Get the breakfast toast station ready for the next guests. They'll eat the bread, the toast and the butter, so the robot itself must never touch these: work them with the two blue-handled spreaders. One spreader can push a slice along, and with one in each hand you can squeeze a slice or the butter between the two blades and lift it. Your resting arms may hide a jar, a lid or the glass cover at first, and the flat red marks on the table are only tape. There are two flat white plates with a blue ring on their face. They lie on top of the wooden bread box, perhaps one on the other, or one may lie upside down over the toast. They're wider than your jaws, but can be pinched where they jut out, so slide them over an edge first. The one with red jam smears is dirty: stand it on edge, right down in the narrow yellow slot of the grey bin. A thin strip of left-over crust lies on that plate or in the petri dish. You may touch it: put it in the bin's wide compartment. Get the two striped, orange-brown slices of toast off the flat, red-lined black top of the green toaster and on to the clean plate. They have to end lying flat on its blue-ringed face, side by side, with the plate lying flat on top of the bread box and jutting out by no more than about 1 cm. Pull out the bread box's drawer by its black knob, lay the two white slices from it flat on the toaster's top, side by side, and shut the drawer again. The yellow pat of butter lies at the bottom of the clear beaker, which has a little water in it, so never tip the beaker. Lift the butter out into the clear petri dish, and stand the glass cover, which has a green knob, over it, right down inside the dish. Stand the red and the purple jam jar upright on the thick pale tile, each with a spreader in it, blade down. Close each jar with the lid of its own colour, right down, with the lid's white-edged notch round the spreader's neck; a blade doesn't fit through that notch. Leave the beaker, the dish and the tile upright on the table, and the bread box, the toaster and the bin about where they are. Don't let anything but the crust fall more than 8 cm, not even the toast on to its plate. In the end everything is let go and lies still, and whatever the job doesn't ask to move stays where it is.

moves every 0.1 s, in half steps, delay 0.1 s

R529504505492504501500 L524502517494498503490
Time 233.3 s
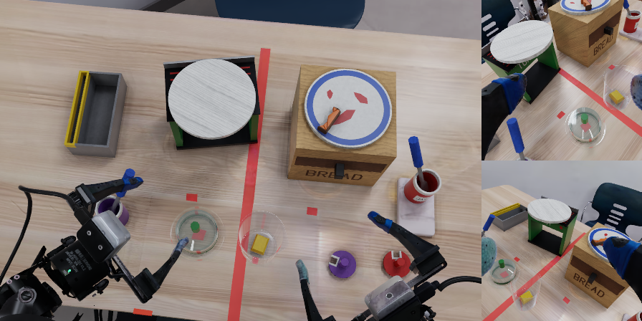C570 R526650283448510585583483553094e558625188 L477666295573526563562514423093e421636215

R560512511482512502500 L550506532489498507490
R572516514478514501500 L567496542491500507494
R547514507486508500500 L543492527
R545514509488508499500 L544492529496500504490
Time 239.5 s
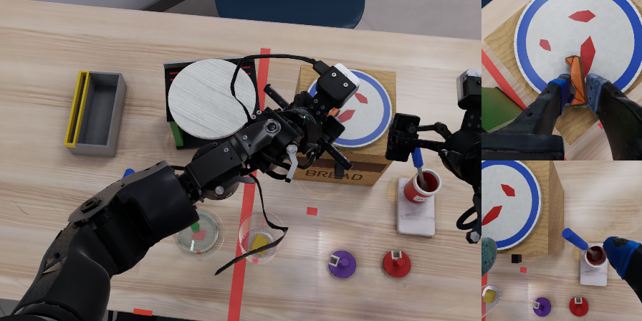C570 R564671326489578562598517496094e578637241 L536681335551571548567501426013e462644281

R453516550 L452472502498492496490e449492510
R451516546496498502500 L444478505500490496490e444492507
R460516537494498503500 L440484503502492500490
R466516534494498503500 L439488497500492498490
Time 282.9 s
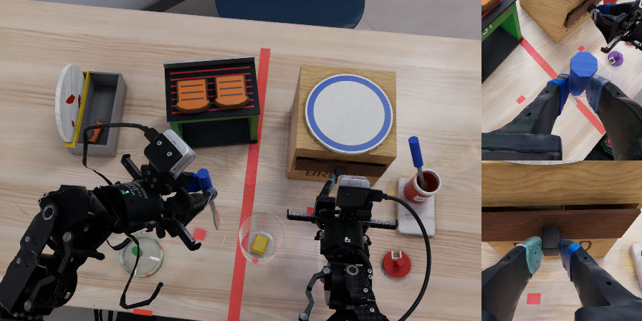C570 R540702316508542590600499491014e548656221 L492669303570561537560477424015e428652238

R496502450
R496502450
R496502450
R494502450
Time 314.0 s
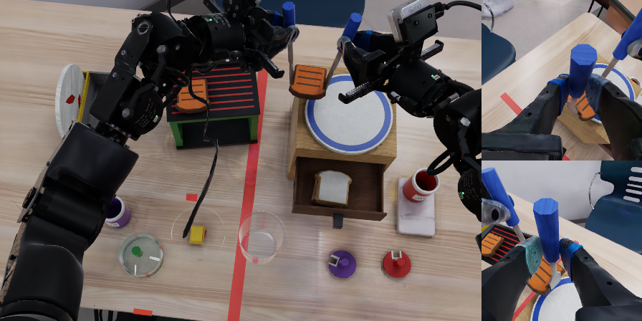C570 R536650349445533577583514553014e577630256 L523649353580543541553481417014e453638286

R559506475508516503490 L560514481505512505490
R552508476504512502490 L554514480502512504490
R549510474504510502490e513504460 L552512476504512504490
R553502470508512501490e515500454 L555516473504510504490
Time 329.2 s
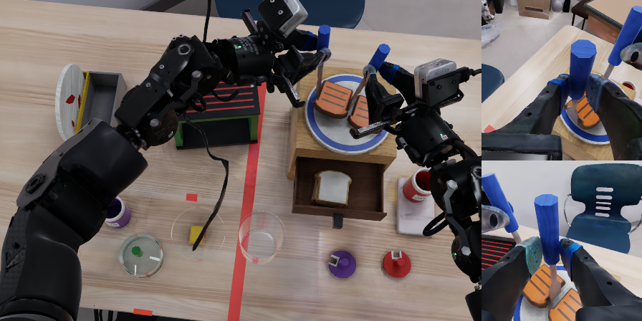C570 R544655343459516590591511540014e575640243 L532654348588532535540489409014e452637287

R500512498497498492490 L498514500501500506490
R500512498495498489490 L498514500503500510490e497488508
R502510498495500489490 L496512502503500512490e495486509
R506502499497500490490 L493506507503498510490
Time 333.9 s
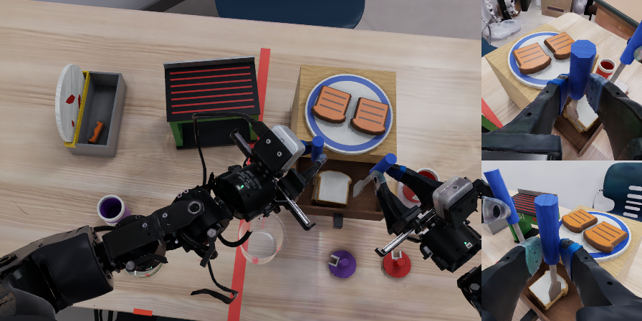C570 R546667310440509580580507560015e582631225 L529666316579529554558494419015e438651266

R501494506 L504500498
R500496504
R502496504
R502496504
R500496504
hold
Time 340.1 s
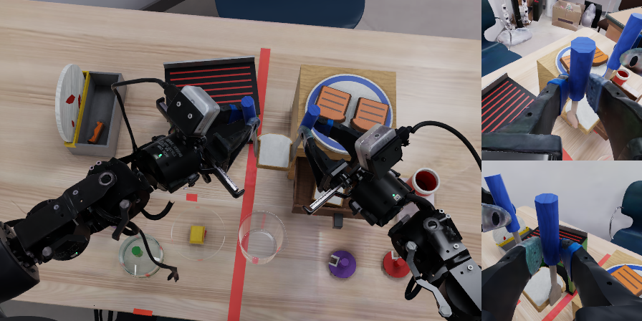C570 R518653322435504575576507565014e578638236 L505651324577522559562491422014e420640261

R444494551500494502490 L439504547498492502490e489490491
R446496553500494502490 L439506549496490502490
R470498534 L461508531498492502490
R472500536498498500490 L464508532498492500490
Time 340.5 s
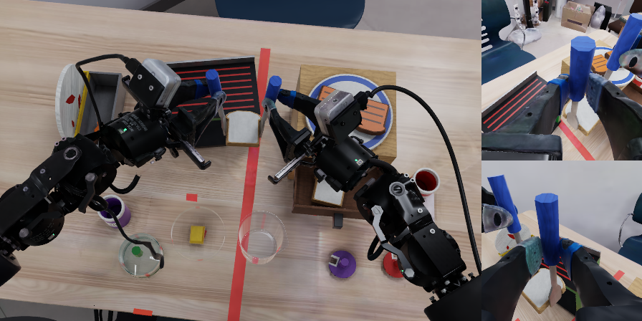C570 R506651331431503572572507569014e569644247 L493650333574523563566491426014e417638260

R461506547498496500490 L454508540498492500490
R468498536 L460510533498492502490
R470502540498496502490 L462508535498494502490
R463510549498494500490 L455508544496492502490
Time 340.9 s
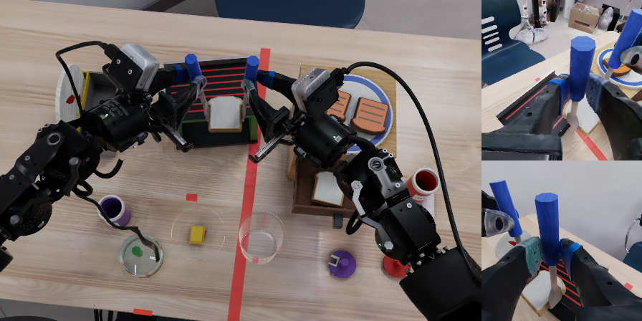C570 R500652338428503569569508572014e563645255 L487651338573523565568491427014e417636261

R472506539 L462508537498490502490
R472506539498498500490 L462508537498492500490
R467510548496496500490 L457510543498492500490
R470506540 L460510539496490502490
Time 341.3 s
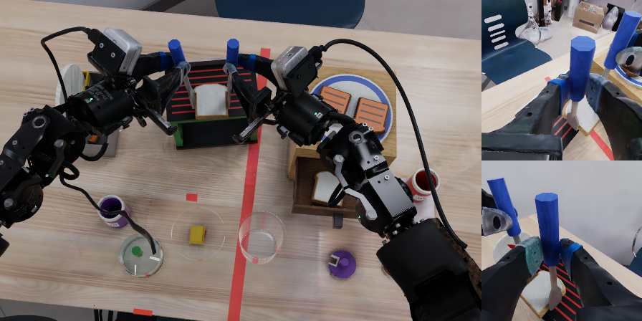C570 R492653346425504566566508575014e557645262 L480653346570524568571490430014e417636262

R480508537498500500490 L468510532498492500490
R482514536498498498490 L471510530498494500490
R480510533 L470512532498492502490
R489512525 L477516523498492502490
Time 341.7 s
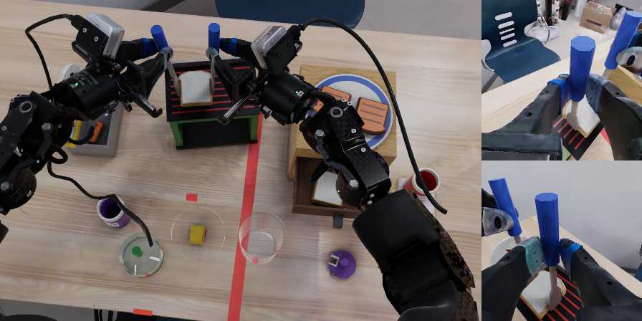C570 R488654351423504564564509577014e550643269 L476653350568524570573490433014e418636264

R496520517 L484522514498494502490
R501524510 L489524507
R503520506 L491526505
R502514504 L491522505
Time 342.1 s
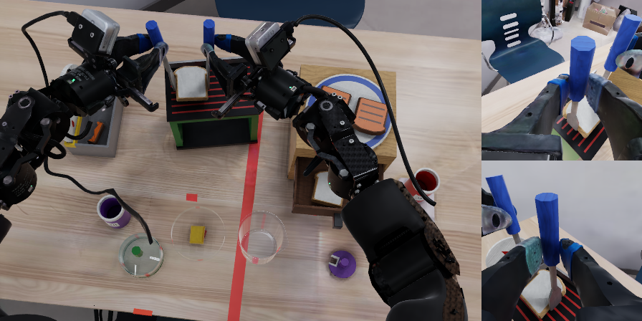C570 R486657353423504564564509577014e547642271 L474655353567523571574490433014e419637265

R500512504 L490520503
R500512504 L490520503
R500512502e501490508 L490518503
R500510502e505490509 L490516503
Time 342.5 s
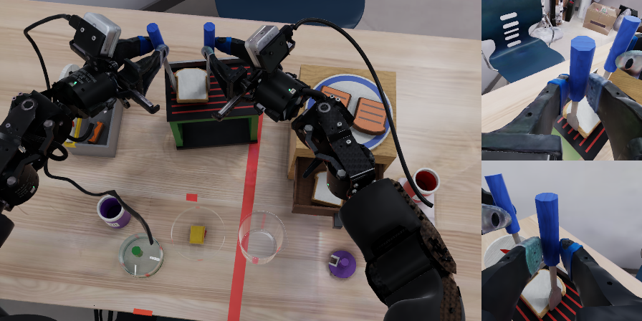C570 R486659353423504564564509576014e546642272 L474657353567523571574490434014e420637265

R502506504500500496490 L493512505496496504490
R502504504499500492490 L496508504497498508490
R505502505499502492490 L495508505497498510490
R509502507499502492490 L491506505499496508490
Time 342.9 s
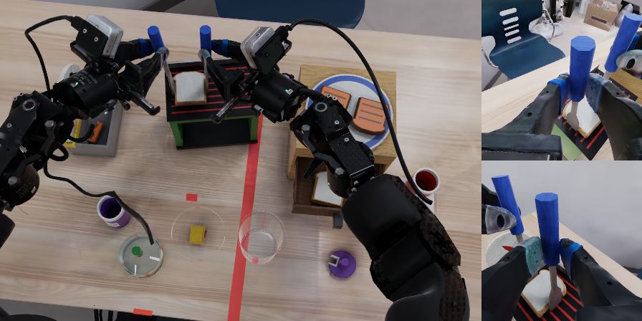C570 R485659352422506562562507578014e547640273 L474658353566526570574492433014e420637265

R513502509499504494490 L486508504499494506490
R515502508 L482508504499494506490
R515504508 L482510504497496506490
R513506509 L482512504497494506490
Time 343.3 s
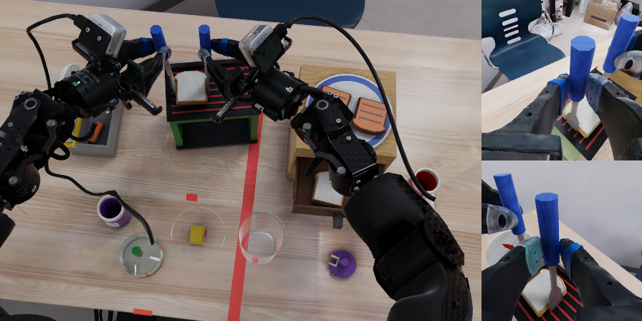C570 R485659352421507561562506578014e548640273 L475657352566526570574492433014e420637265

R513506509 L483512506498494504490
R513506509498506498490 L483512506498494504490
R513506509 L483512506497494506490
R509504507 L483512506497494506490
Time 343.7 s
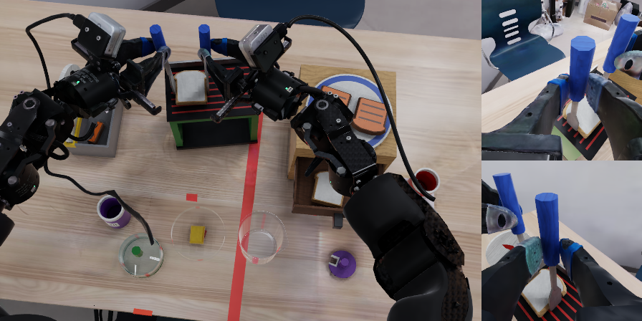C570 R485658352422507562562506578014e548640273 L475657352567526570574492433014e419637265

R509504507 L486510504498496504490
R507504505 L488508503
R504502504 L492506503
R504502502
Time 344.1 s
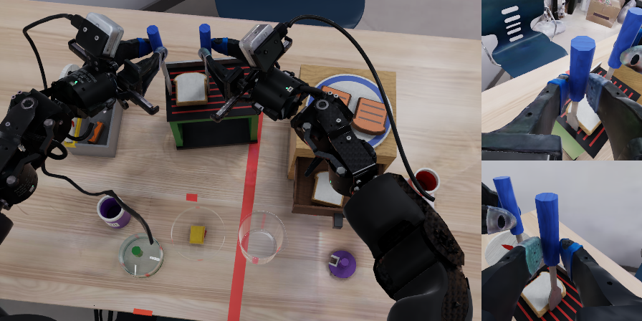C570 R485659353422507562563506578015e548640273 L473658353565527571575493434014e419637265

hold
hold
hold
hold
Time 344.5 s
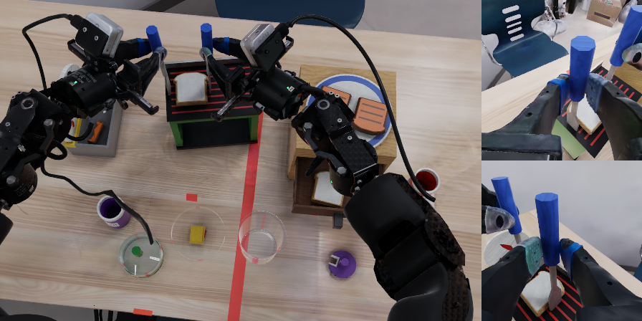C570 R486659353422507563563506578015e548640273 L473658353565528571575493434014e419636265

R500490502 L500492500
R500482502 L500482500
R502468500 L500464500
R502454500 L502448500
R529462487500504504490 L527456491500504498490
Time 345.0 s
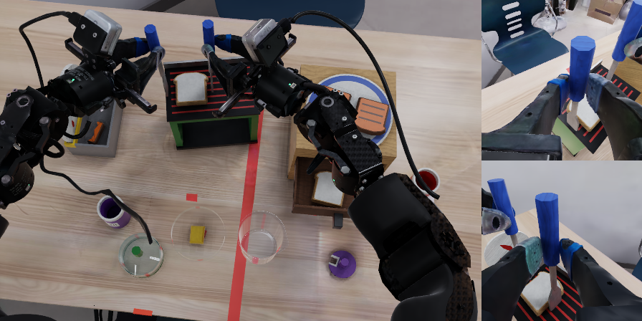C570 R487655353423509563564507577015e551640271 L472655353564530570575492435015e418636265

R551478472497508506490 L552472480498508498490
R541498475495506505490 L548486478498508498490
R534502466496506504490 L547490472500508496490
R539496455499508506490 L552494464498510496490
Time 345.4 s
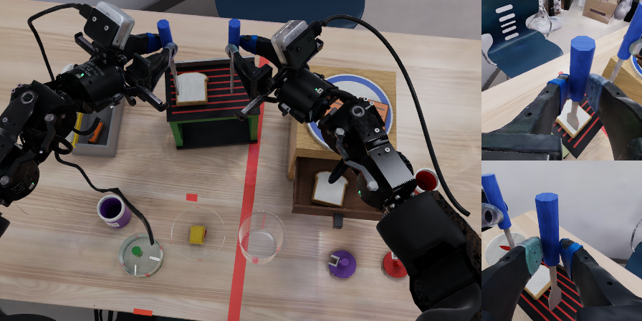C570 R496652349426507567568511573015e560641265 L479651350566530569574492433015e418635266

R547502454496508504490 L558498459498512496490
R543502451498508504490 L553500454498512496490
R540498445503508506490 L550500448500510496490
R538502447501508506490 L546502448502510496490
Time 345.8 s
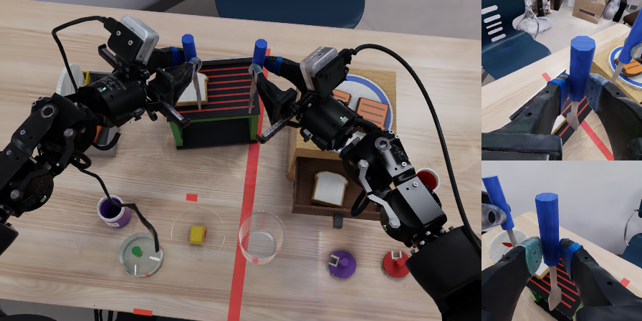C570 R505652341431506572572513568015e567642256 L488651343570530565570490429015e419636265

R538502447502508504490 L547504450502512496490
R542502443504508504490 L548506450504510496490
R538506447504506502490 L548504450503510494490e510522485
R541510451504506502490 L552510450503512494490
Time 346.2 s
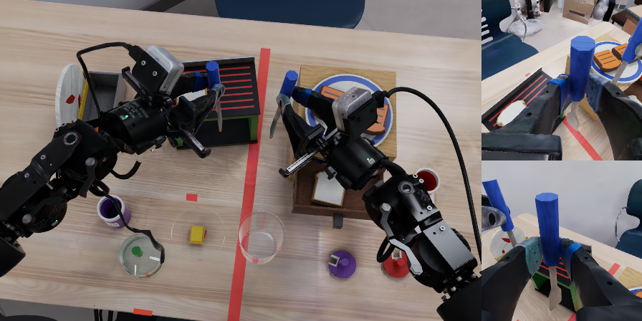C570 R515654329436504577576514563015e575639244 L497653332575528560564490424015e419639262

R547512450506508501490 L555512453505510493490
R545518454504508500490 L552508460505508493490
R545520458504506500490 L558518459501510494490
R552520462506508497490e511484460 L560518465505510495490
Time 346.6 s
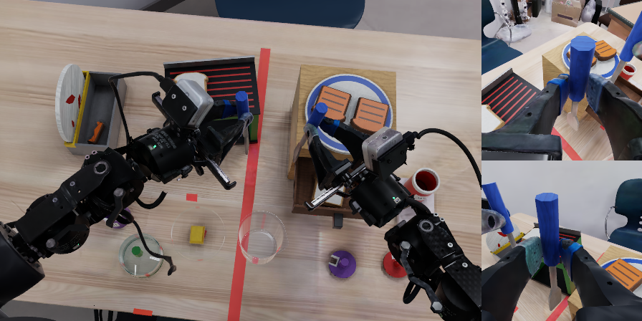C570 R524656321441499581580512559015e579635235 L507656325579523557560491421015e423644260

R552526466504508496490e508486465 L561522467504510496490
R551528470504506500490 L559526475502508496490
R555530473504506498490 L558526481504508496490
R552530478502506498490 L554524482502508498490
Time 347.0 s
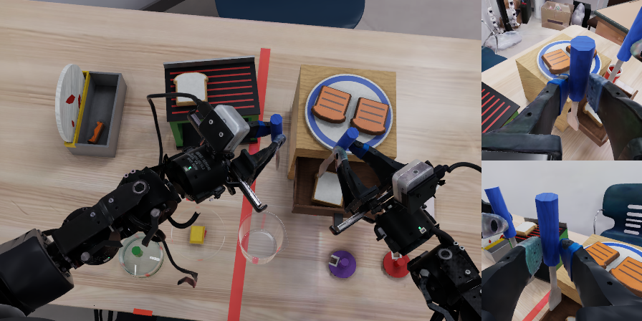C570 R534660316445497583583509555015e581633230 L517660320582520553555492417015e429648261

R542522481502504498490 L543520485502506498490
R523514489 L525508493
R517514492500502498490 L520510498
R515514492 L520510498502502498490
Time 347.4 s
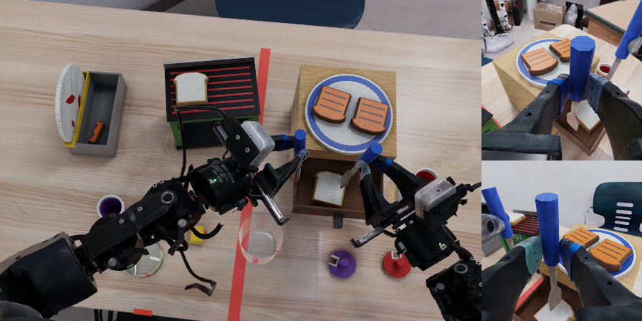C570 R541664313448497585585507552015e582631228 L524665317584519551553493415015e434651261

R515518492500502500490 L522512495
R513516492 L518510496502504500490
R509514493 L516506496
R507514493 L516504496
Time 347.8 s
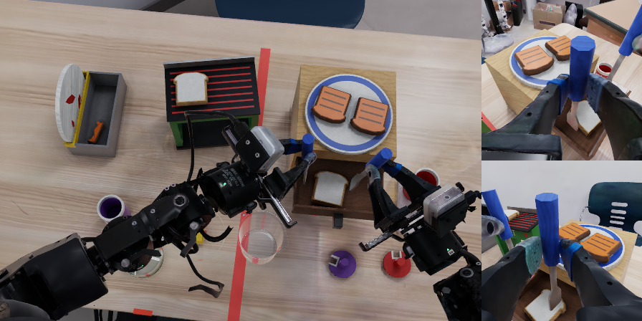C570 R545666312449497586586506551015e582631228 L527667317584519550552493415015e437652262

R503510494 L512502499e513508494
R500512496 L508504499
R496516496 L502508500
R496514496 L500508500
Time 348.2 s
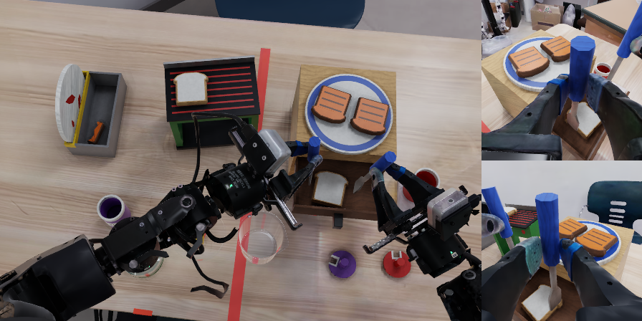C570 R546668312449497586586506551015e581632228 L529669316585519549551494414015e438653261

R496504498
R496498498 L504496498
R496498498 L504496498
L504496498
L502496498
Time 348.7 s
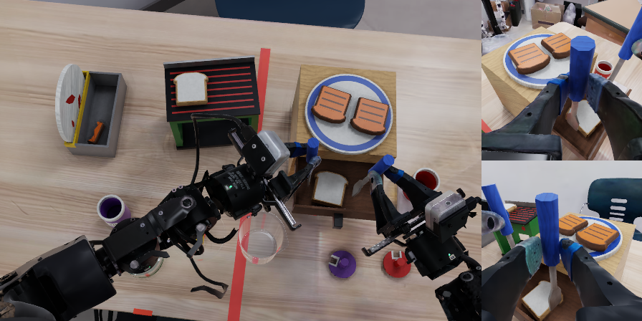C570 R546669311449498586586506551015e581633228 L529669316585519549551494414015e438653261

hold
hold
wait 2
R498504500 L502500500
R496506500 L500502500502500498490
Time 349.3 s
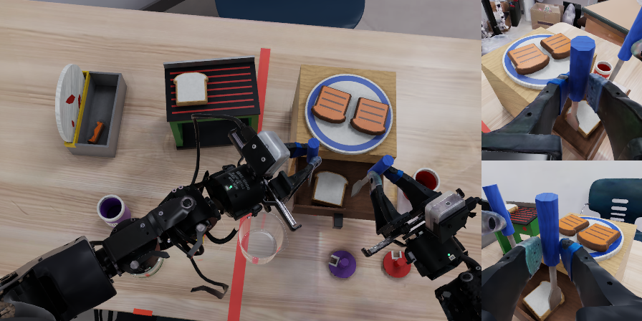C570 R546669311449497586586507551015e581633228 L529669316585519549551493414015e439653261

R498514500502500500490 L500512500
R500520500 L498524500
R502526502 L498530500
R502526502 L500530500
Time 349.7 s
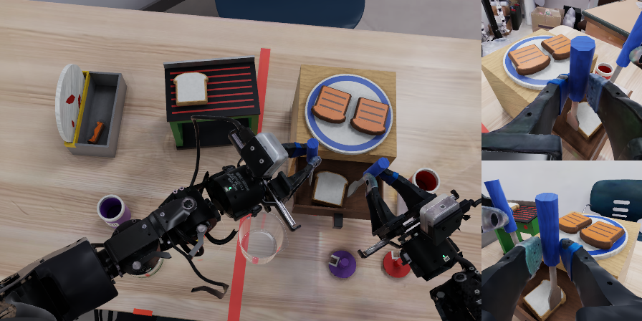C570 R545673311448496585585506552015e579636229 L529671317585516550551494414015e439654261

R502524502 L502530498
R500522500 L504528496
R498516502 L504522496
R494510503 L505516495
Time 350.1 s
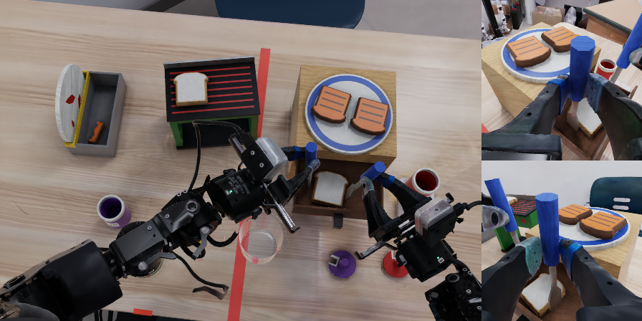C570 R544677311448496586585506552015e577638230 L529675317585516550551494415015e441654260

R496504502500500502490 L506510497498502498490
R498502500500500504490 L506508497498500496490
R500502500501500506490 L502508500498500496490
R498502500501500506490 L502506498497500494490
